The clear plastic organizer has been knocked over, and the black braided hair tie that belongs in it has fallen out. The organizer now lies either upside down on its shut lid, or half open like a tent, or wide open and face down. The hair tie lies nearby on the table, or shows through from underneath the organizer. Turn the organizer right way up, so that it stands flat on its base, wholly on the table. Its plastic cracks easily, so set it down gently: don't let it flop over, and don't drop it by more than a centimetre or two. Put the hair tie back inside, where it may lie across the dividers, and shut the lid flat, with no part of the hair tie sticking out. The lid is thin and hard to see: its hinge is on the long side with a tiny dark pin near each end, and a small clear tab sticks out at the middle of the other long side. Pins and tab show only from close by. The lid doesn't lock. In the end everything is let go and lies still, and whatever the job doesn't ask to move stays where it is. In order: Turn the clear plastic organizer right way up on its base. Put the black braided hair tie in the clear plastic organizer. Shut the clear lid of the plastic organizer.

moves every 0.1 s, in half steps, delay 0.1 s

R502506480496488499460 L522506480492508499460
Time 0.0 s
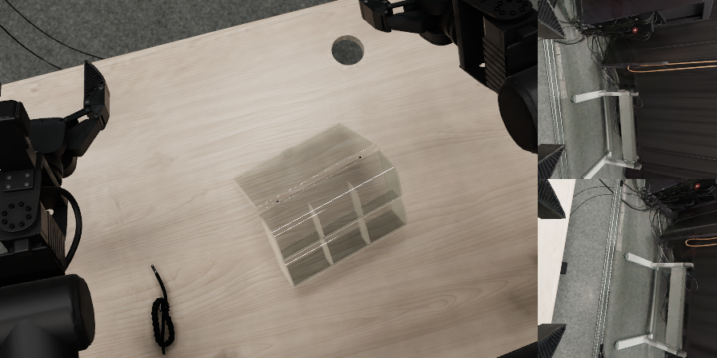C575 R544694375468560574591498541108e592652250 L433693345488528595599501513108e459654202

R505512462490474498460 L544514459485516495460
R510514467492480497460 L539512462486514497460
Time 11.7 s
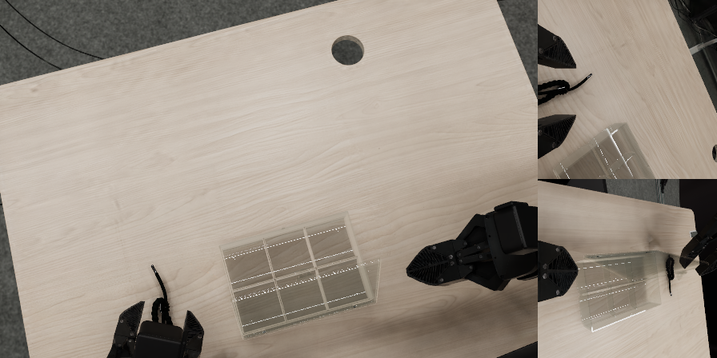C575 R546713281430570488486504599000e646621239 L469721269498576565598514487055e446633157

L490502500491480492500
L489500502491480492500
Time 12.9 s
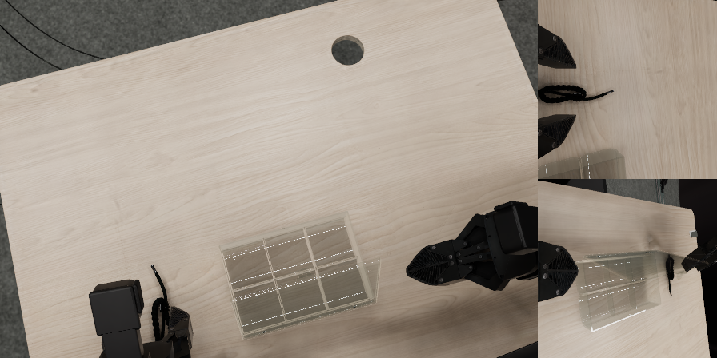C575 R546713281430570488486504599000e646621239 L465723267492587549599500517055e462642160

L503524505500504500494
L506542509500508500494
L509546508500508502495
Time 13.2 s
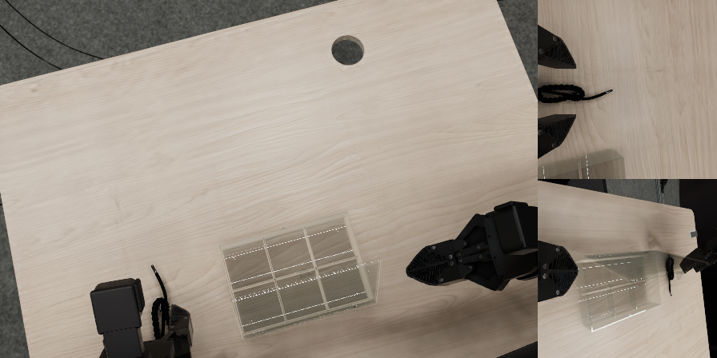C575 R546713281430570488486504599000e646621239 L465727268493587550599500515052e461642161

L505528507
L506524501
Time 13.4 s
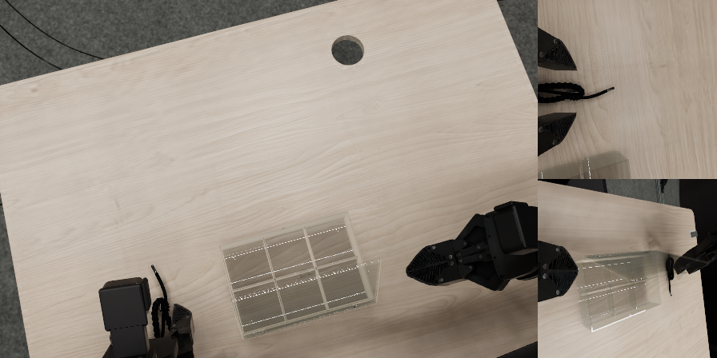C575 R546713281430570488486504599000e646621239 L466730269493586550599500513050e461643163

L500524500
L502524498
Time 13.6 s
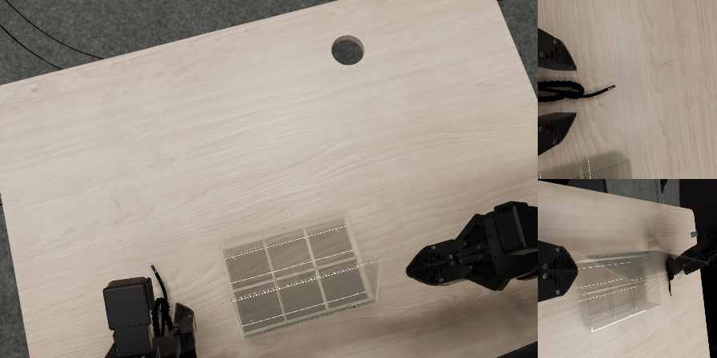C575 R546713281430570488486504599000e646621239 L466732269493586550599501513050e461643163

L500520500e486502508
L502512500e484500507
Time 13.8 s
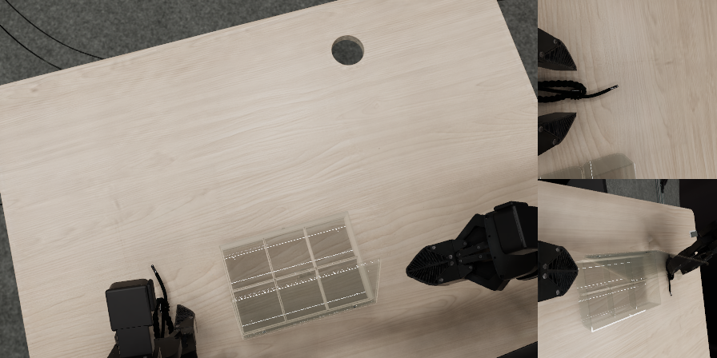C575 R546713281430570488486504599000e646621239 L466734269493586550599500513050e460643164

L498512500
L500514500
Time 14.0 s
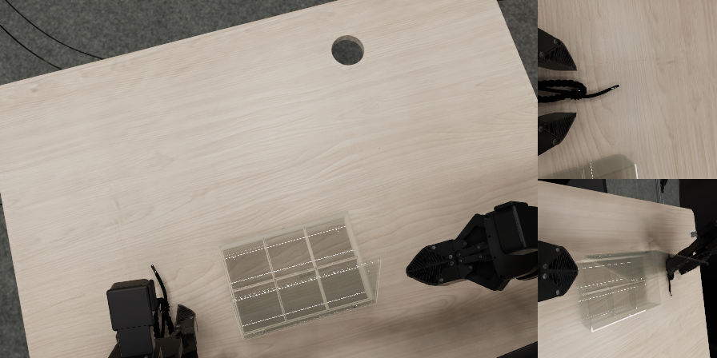C575 R546713281430570488486504599000e646621239 L466735269493586550599501513050e459643164

L500512498
L500510498
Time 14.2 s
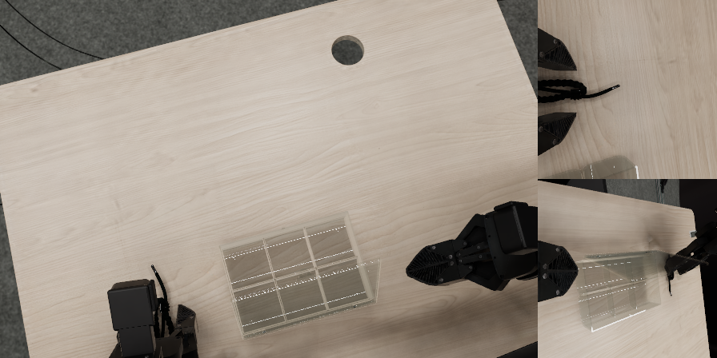C575 R546713281430570488486504599000e646621239 L466736269493586550599501513050e459644165

L502510500
L500508500500502500460
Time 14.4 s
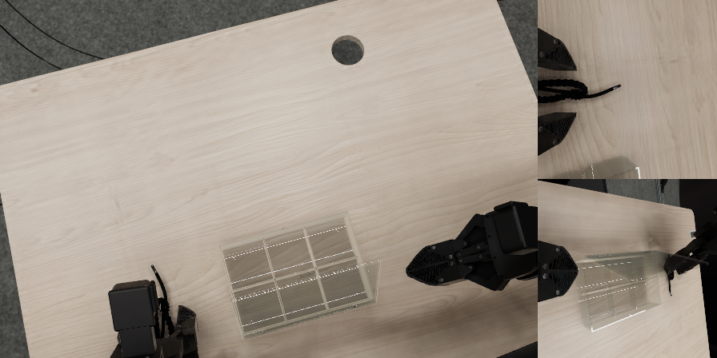C575 R546713281430570488486504599000e646621239 L466737269493586550599501513050e459644165

L502504500500502500460
L500502500500502500468
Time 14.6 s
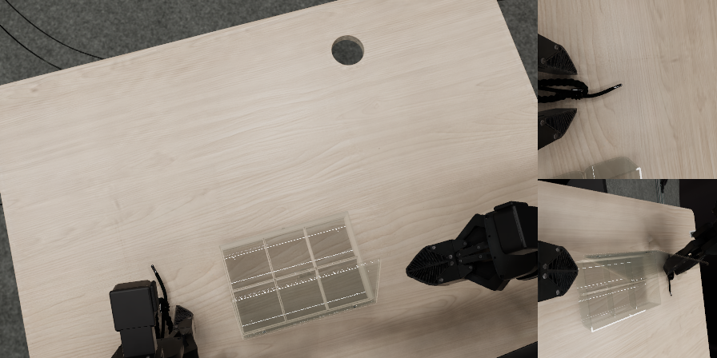C575 R546713281430570488486504599000e646621239 L466737269493586550599501513022e459644165

L500502498500502500486
L500502498500500500488
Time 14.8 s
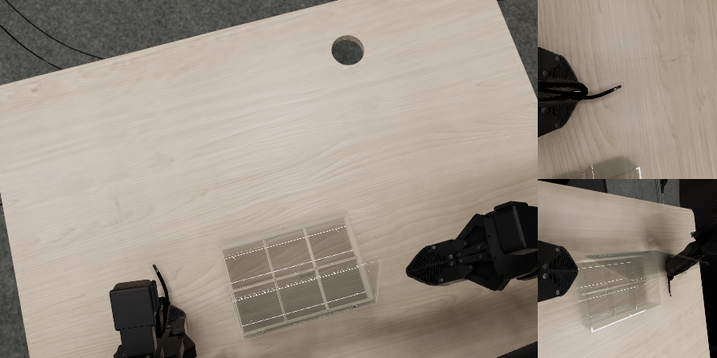C575 R546713281430570488486504599000e646621239 L466737270493586550599500512022e459644165

L500502498498500500488
L500502498498500500488
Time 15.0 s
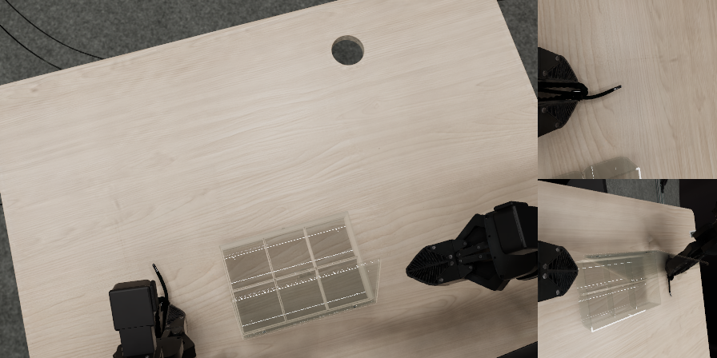C575 R546713281430570488486504599000e646621239 L466737270493586550599500512022e458644165

hold
hold
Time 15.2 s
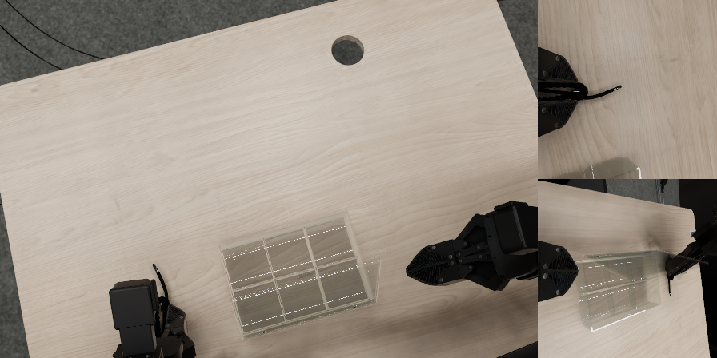C575 R546713281430570488486504599000e646621239 L466737270493586550599501512022e458644165

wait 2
R502486490500496502500 L500472502498512498490
R504472478502492502500 L499442506497522495490
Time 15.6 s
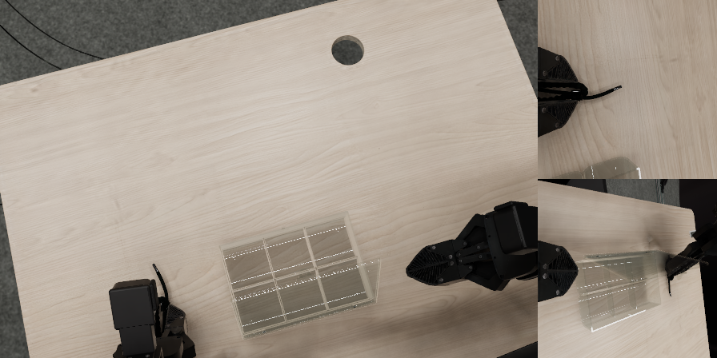C575 R546712281430570487485503599000e646619239 L467737268496587548600499509022e456643165

R504478478502492502500 L489442516502518500490
R505476472500492502500 L494448521502522498490
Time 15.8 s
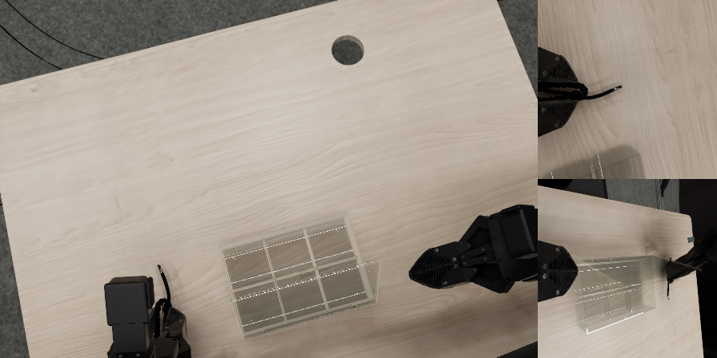C575 R546709279429569486482502598000e648617240 L466730270500587549600499502022e452642166

R506468469499492504500 L507448516497530495490
R506462465501490504500 L504454531498534498490
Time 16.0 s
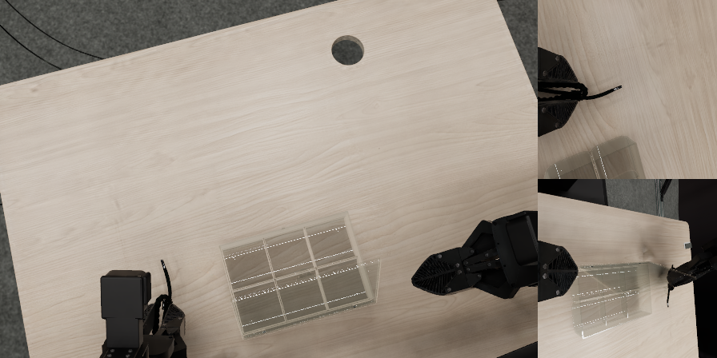C575 R547706276429568484479502598000e649614240 L468726270507588546600496492022e447641168

R507464463501490504500 L514472537501538496490
R496474469501492504500 L519486532499540494490
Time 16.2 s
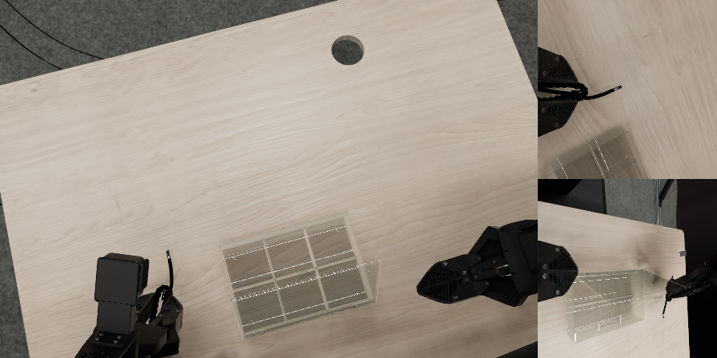C575 R547702273428567482476500597000e651610241 L470723274515588545598494479022e440640173

R484486477 L517490528497538495490
R472492485 L517490530496538497490
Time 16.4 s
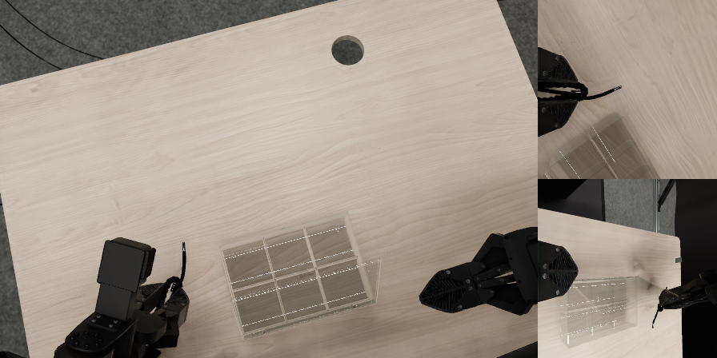C575 R546701271428567481474500597000e652609241 L472722276524588541594491466022e433639179

R465496490 L517488532497538495490
R461496493 L515488531497538495490
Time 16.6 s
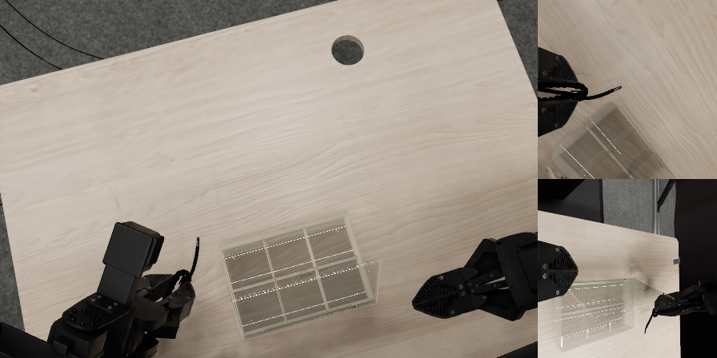C575 R543701270428567481475500597000e651611241 L474722278531588535588488454022e428637186

R460496495 L514488533499538496490
R460496495 L519488532499540496490
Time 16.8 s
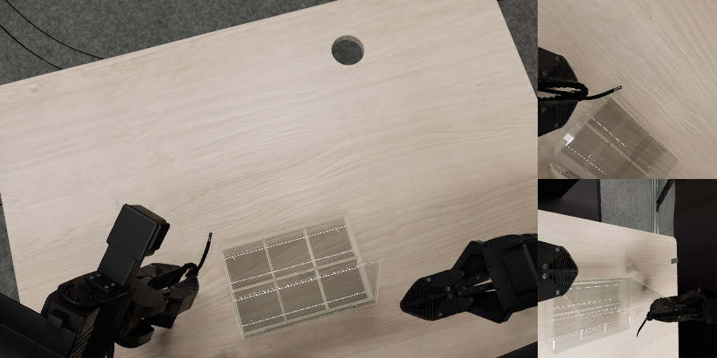C575 R539700269428567481475500597000e649614240 L477721281538588529580485442022e424635193

R460496495 L519490530499540496490
R461496493 L536494527499538496490
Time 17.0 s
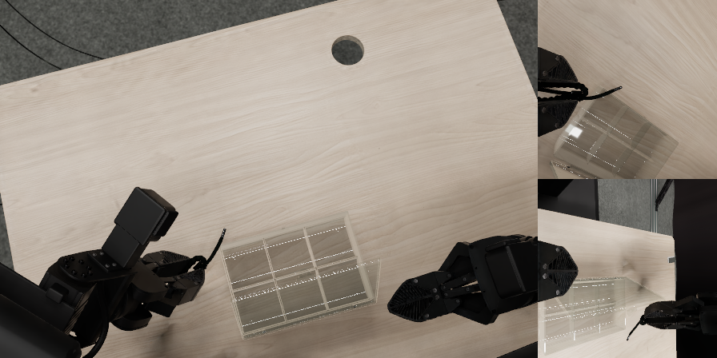C575 R536700269428567481475500597000e648617239 L479720283543587523571482432022e422634200

R461496493 L551500522498538498490
R474496495 L570502519497538495490
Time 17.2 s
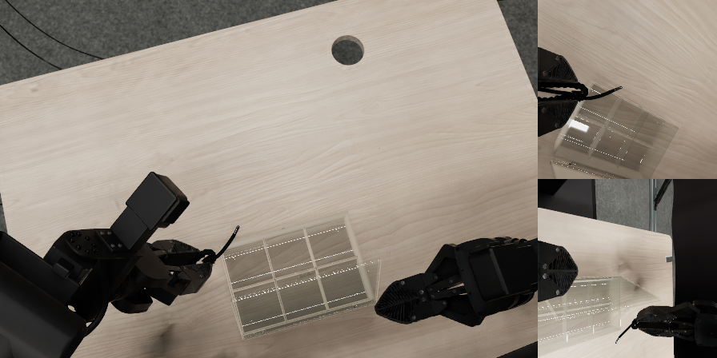C575 R532700268428567481475500597000e646620239 L484720285547587516561481423022e422634207

R488496498 L574504518497538493490
L546502513499524496490
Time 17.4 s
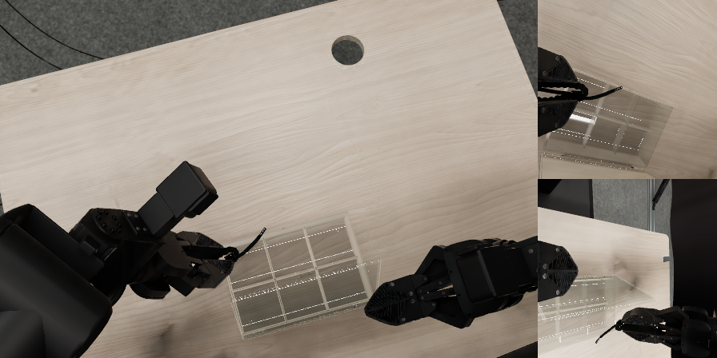C575 R531700268428567481475500597000e646621239 L491720286551586508550478416022e423634213

L545504510498524498490
L559506511499530496490
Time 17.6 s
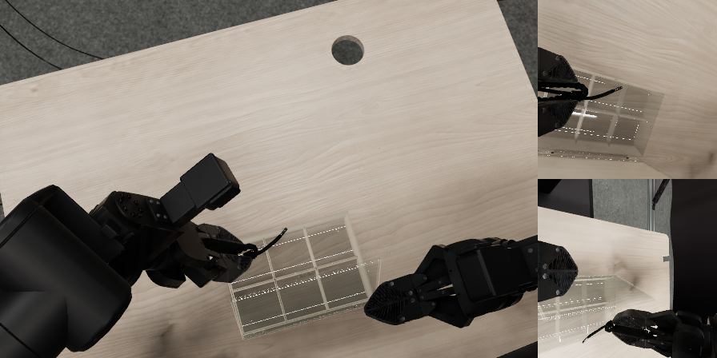C575 R531700268428567481474500597000e646621239 L494721286551586503543477413022e425635219

L551500511499524496490
L538508505498518498490
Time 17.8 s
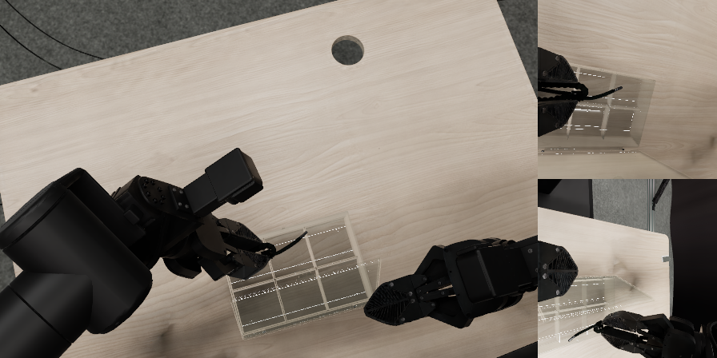C575 R531700268428567481474500597000e646621239 L501721287553584497534475409022e428636223

L536516503498520498490
L533510498501516496490
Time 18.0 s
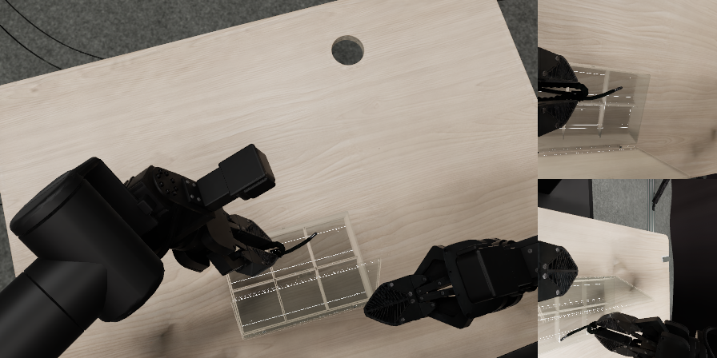C575 R531700268428567481474500597000e645621239 L505723287554584493528474407022e430636226

L513516494
L504522489
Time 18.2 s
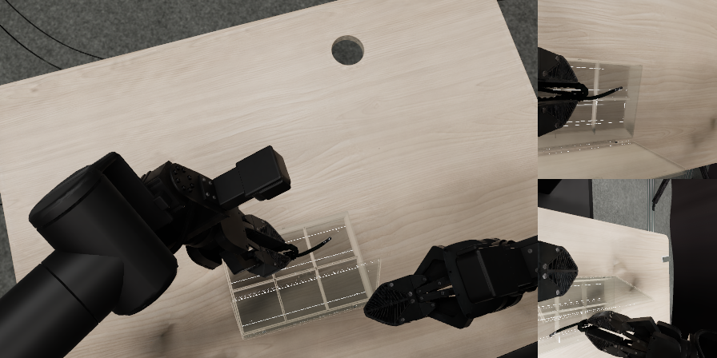C575 R531700268428567481474500597000e645621239 L506724288554584493525475407022e431637227

L505526485
L506516491
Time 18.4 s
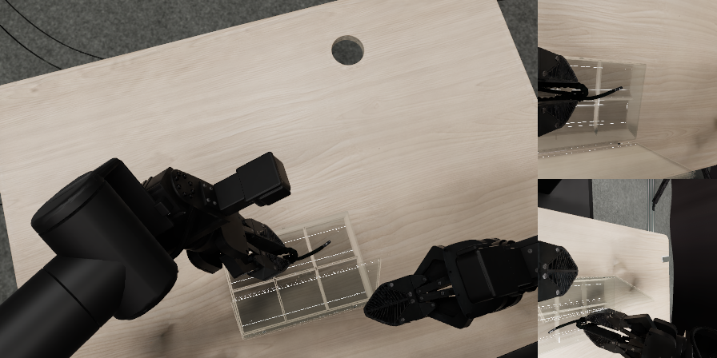C575 R531700268428567481474500597000e645621239 L506727286554584492525475407022e431637227

L505512495
L505512497
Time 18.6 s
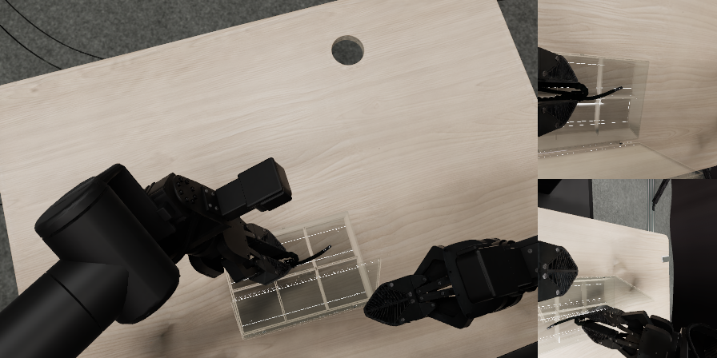C575 R531700268428567481474500597000e645621239 L506728286554584492526475407022e432638226

L503510494
L503510496
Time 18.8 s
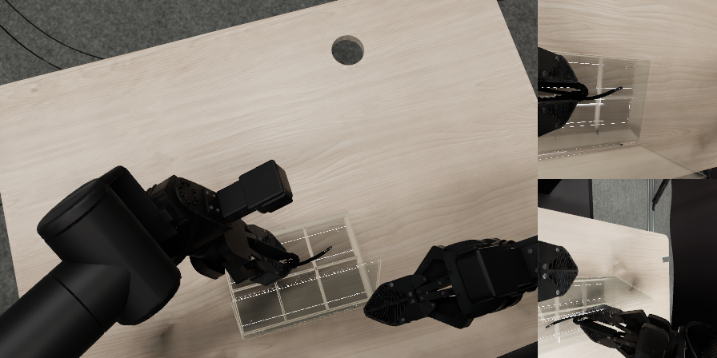C575 R531700268428567481474500597000e645621239 L507729285554584492525475407022e432638226

L502510498
L502512498
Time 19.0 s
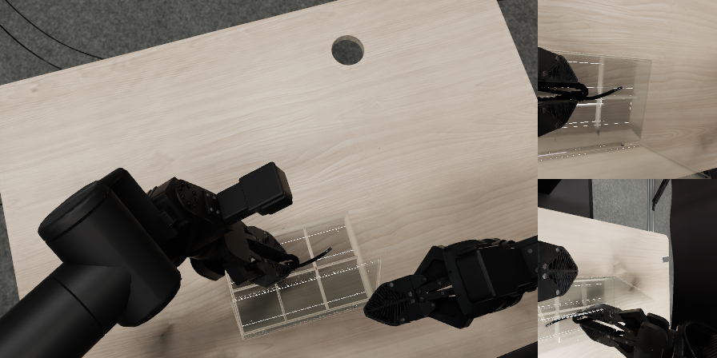C575 R531700268428567481474500597000e645621239 L507730285554584492525475407022e432638226

L503512496
L502508498
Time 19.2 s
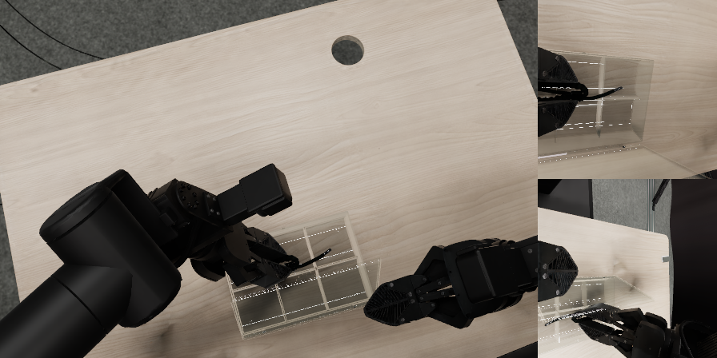C575 R531700268428567481474500597000e645621239 L507731285554584492525475407022e433639226

L502504498
L500504498
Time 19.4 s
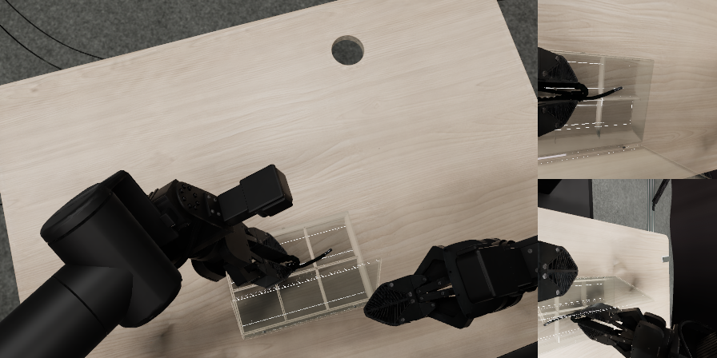C575 R531700268428567481474500597000e645621239 L507731285554584492525475407022e433639226

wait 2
L500502498
L500502498
L501502496
L501500496500500502515
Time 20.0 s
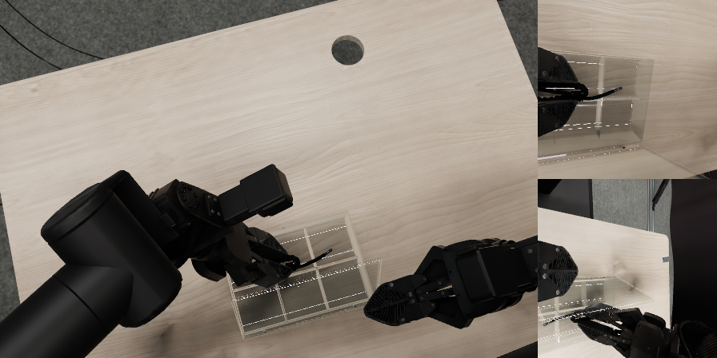C575 R531700268428567481474500597000e645621239 L507731285554584492525475407022e433639226

L501498496500500502515
L490478500500500500512
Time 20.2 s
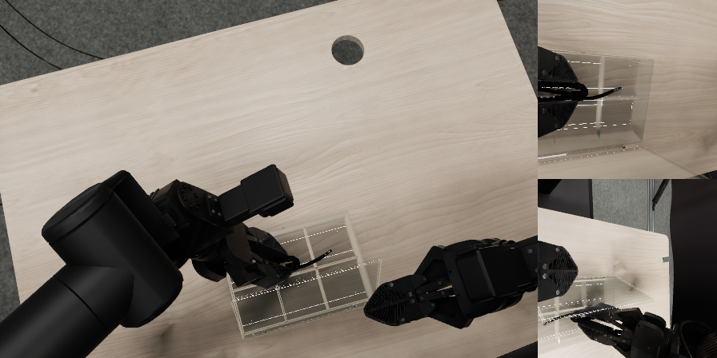C575 R531700268428567481474500597000e645621239 L507731285554584492526475407031e433639226

L478458508500500500505
R495500505 L455452514
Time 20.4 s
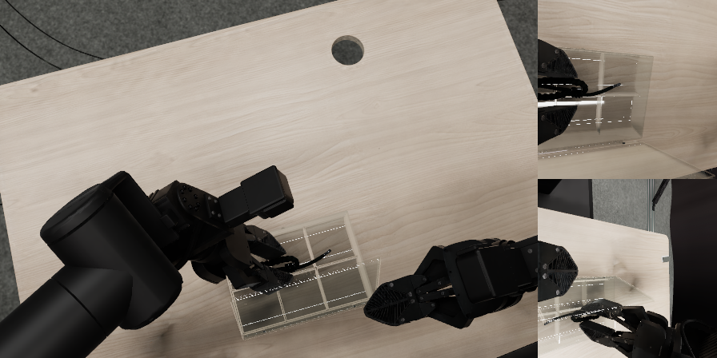C575 R531700268428567481474500597000e645621239 L505728284554584491525474407034e431637226

R488500510 L440456515
R488500512 L447470511
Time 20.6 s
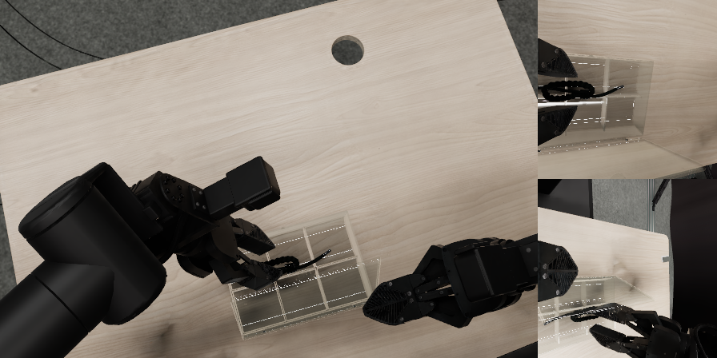C575 R530700269428567481474500597000e645622239 L500724285554584491525474407035e428635225

R490500512 L450472509
R490500510 L442472506
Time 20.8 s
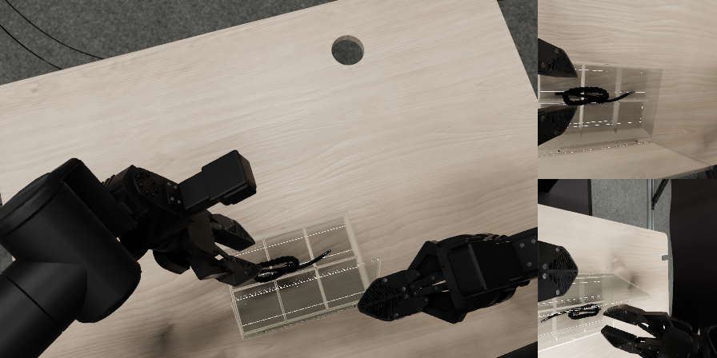C575 R529700270428567481474500597000e644623239 L495721286554584491525474407035e424632224

R488500512 L425472509
R487500514 L426474503
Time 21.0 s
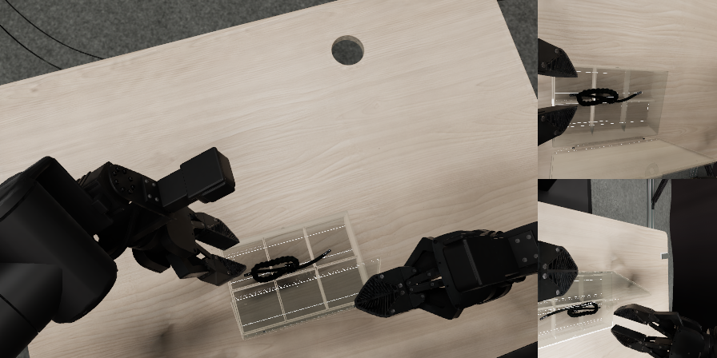C575 R527700271428567481474500597000e643625240 L488719286554584492525474407035e421630222

R487502516 L428478495
R487502516 L428480491
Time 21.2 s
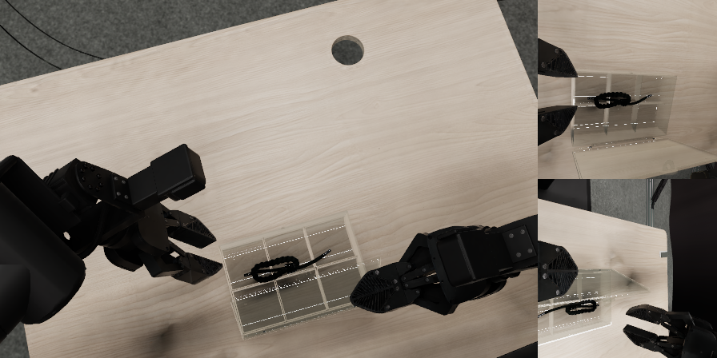C575 R526700272428567481474500597000e642626240 L481717286554584492525475407035e418627220

R490500510 L452486495
R491504515 L452488493
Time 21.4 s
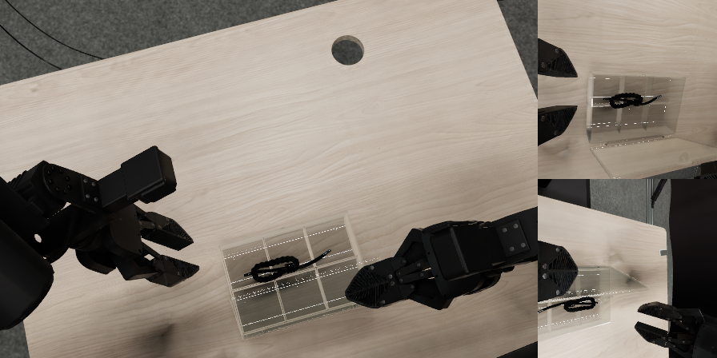C575 R525700273428567481474500597000e641627241 L476716285554584492526475407035e416625218

R490508521 L441484487
R487510528 L423484488
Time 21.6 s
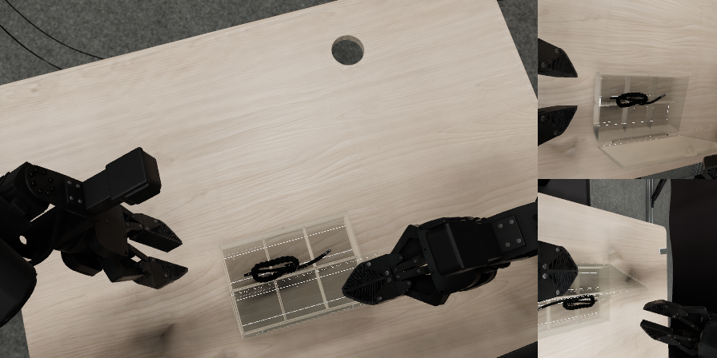C575 R524701275428567481474500597000e639629242 L470714284554584492525475407035e413622216

R490506521 L448488493
R488518534 L480494498
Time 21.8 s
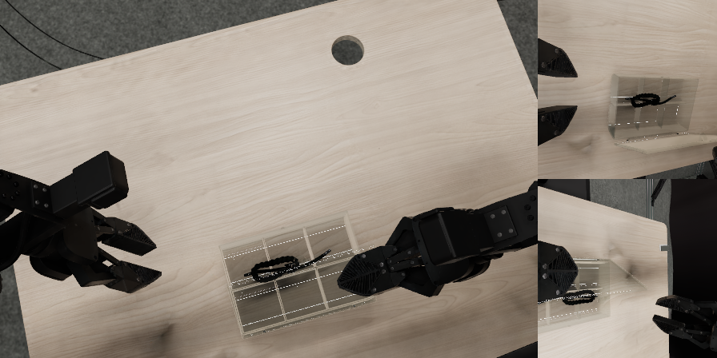C575 R523702277428567481474500597000e637631243 L464713283553584492526475407035e412621214

R485532550
R483544560
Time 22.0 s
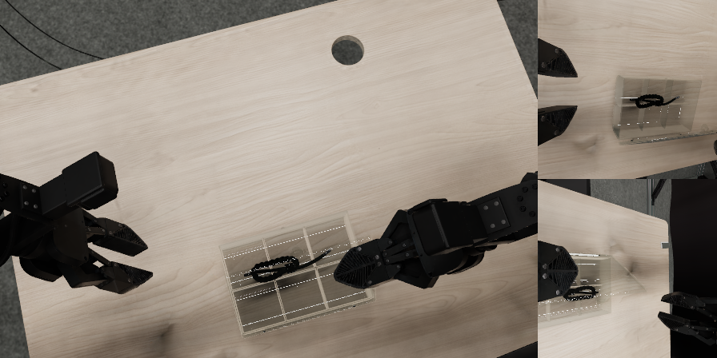C575 R522705282428567480474501597000e634633244 L463713283554584492526475407035e411620214

R486550554
R492534533
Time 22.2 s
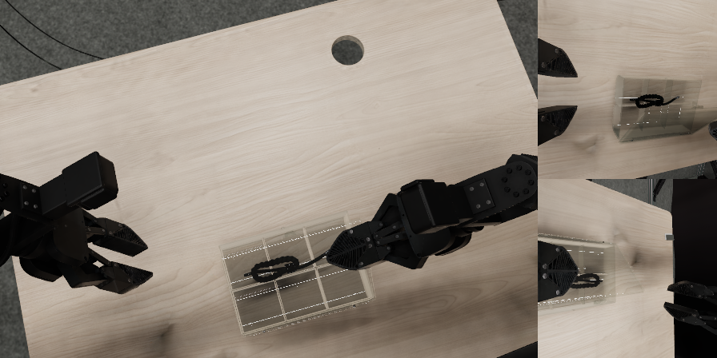C575 R521709286428567481474500597000e632635246 L463713283554584492526475407035e411620214

R494532523
R494536519
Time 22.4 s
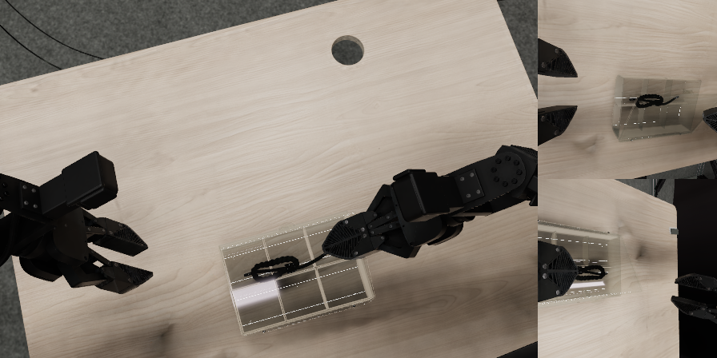C575 R520713289428567481474500597000e628638248 L464713283554584492526475407035e411620214

R495538517
R496530511
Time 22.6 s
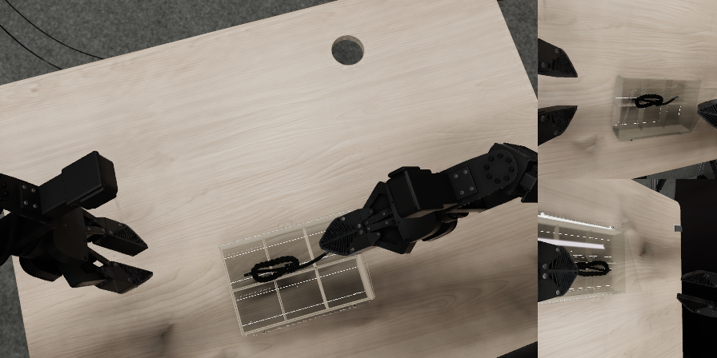C575 R519717291428567481474500597000e626639249 L463713283554584492526475407035e411620214

R497526508
R499522504
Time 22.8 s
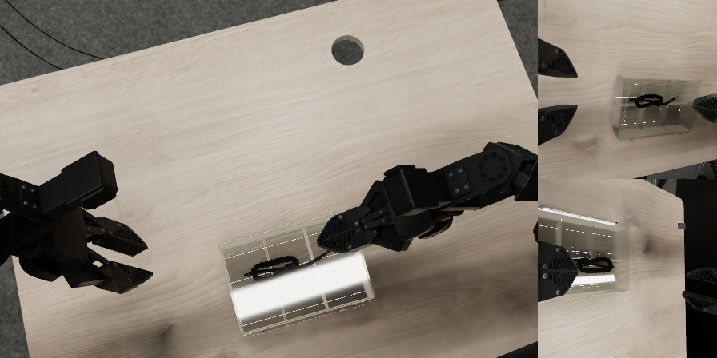C575 R519719292428567481474500597000e624640249 L463713283554584492526475407035e411620214

R499514504
R500512502
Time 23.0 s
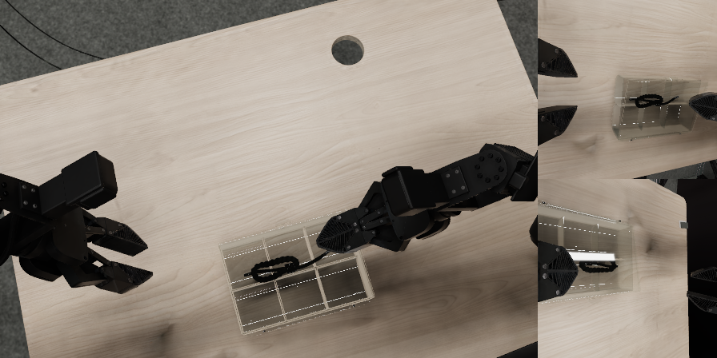C575 R519721292428567481474500597000e623641249 L463713283554584492526475407035e411620214

R500514502
R500512502
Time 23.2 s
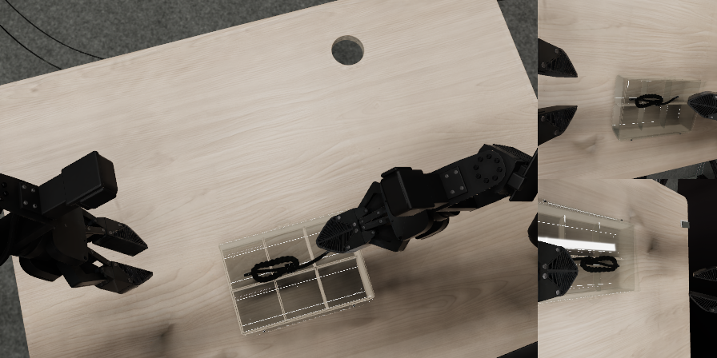C575 R519722292428567481474500597000e623641249 L463713283554584492526475407035e411620214

R499510504
R499512504
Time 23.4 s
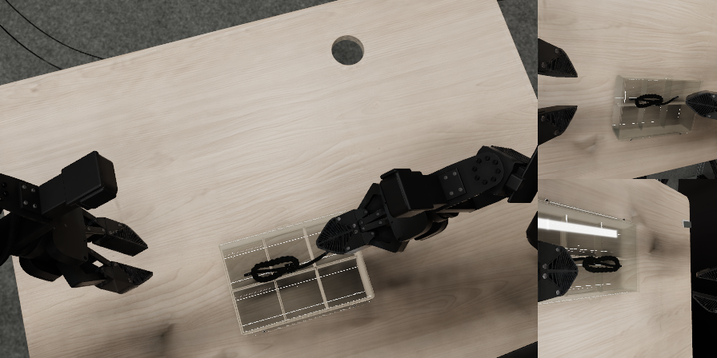C575 R519723292428567481474500597000e622642250 L463713283554584492526475407035e411620214

R500510502
R500506500
